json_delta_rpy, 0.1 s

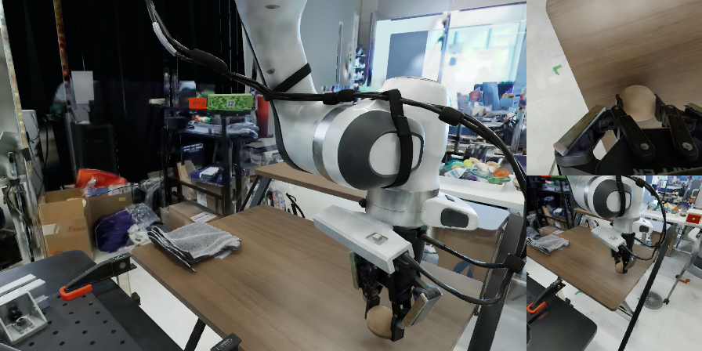R 595 -179 34, -4 0 -100, 28 96 -1, 43. Camera 186 -344 373, 67 69 -27, 72 -70 0

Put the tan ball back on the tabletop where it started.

{"arm": {"position": {"x": -0.3, "y": -0.1, "z": -2.5}, "grip": 0.04}}
